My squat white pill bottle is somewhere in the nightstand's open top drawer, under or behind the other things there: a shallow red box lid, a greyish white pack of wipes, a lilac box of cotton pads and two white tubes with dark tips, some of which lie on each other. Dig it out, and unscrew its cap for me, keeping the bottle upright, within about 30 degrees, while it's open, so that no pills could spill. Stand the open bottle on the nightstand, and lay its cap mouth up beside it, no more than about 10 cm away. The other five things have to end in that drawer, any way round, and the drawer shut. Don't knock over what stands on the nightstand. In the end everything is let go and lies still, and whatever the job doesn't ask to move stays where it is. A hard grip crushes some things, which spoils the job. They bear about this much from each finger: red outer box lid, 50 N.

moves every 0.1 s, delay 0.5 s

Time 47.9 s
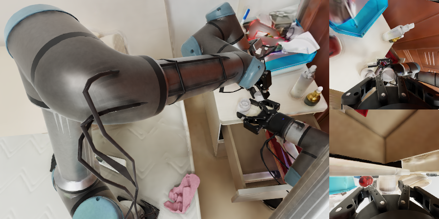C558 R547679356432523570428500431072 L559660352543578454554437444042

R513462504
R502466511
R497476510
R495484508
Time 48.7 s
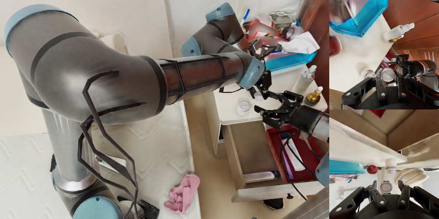C558 R558661353432524570428499431072 L559660352543578454554437444042

hold
hold
hold
hold
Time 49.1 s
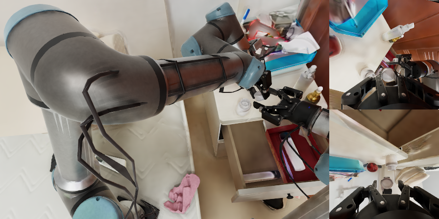C558 R557659354432524570428499431072 L559660352543578454554437444042

R500501499500500499460
R500501499500500499460
R500501499500500499460
hold
R499500500500500500460
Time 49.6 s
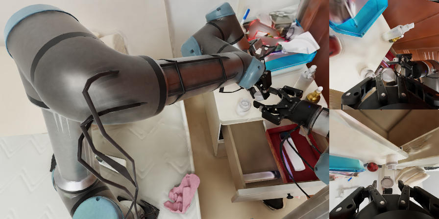C558 R557659355432524570428500431072 L559660352543578454554437444042

R500499500500500500460
R499499500500500500460
R499499500500500501460
R499499500500500501460
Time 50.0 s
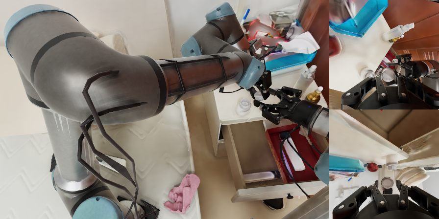C558 R557659355433524570428500430047 L559660352543578454554437444042

hold
hold
hold
hold
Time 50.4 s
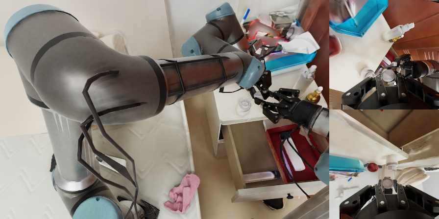C558 R557659354433525570428500431042 L559660352543578454554437444042

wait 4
L500499501500500500520
L499499501500500500520
L499499501500500500520
L499498502500500500520
L494489507500500500518
L489479512
L479464518501500500500
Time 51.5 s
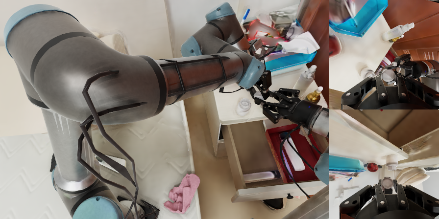C558 R557659354433524570428500431042 L559660352543578454554437444042

L470452522502500501500
L461444517505500504500
L454439511507500507500
L448439501510500510500
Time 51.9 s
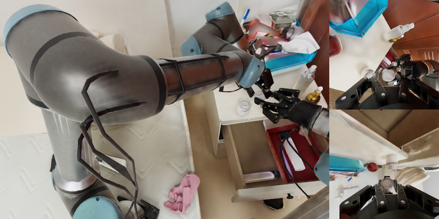C558 R557659354433524570428500431042 L558659353543578454554437444062

L445439493512500512500
L443439488514500513500
L442440485514500513500
L441441483515500514500
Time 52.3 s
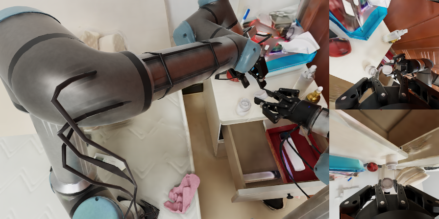C558 R557659354432524570428500430042 L550645358541580457556440442061

L441442482515500514500
L441442482515500514500
L441442482515500515500
L455455487511500511500
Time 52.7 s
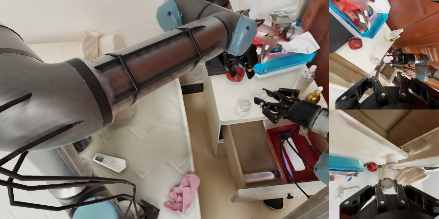C558 R557659354432524570428500430042 L536630356532588466561453436061

L469469491508500508500
L482482495504500504500
L491491497
L496496499
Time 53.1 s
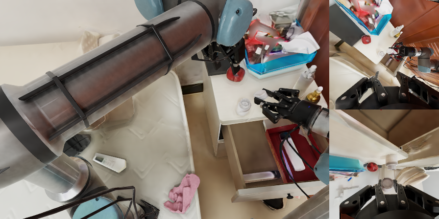C558 R557659354432524570428500430042 L522617352521595477566469431061

L498498499
hold
hold
hold
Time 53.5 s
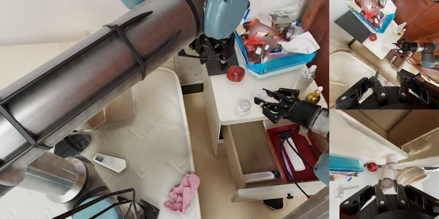C558 R557659354432524570428500430042 L516611350517597482567475430061

hold
hold
R500500500515495484490
R500500500531489469490
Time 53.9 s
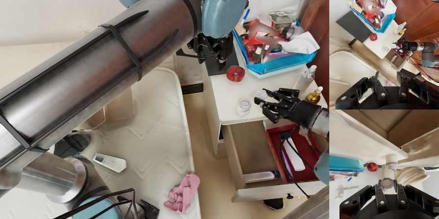C558 R557659355432524570428500430042 L516610350517597482567476430061

R500500500545484454490
R500501500554481445490
R500501500559479440490
R500501500562478438490
R500500500563478436490
R500500499564477435490
R500500500566477433490
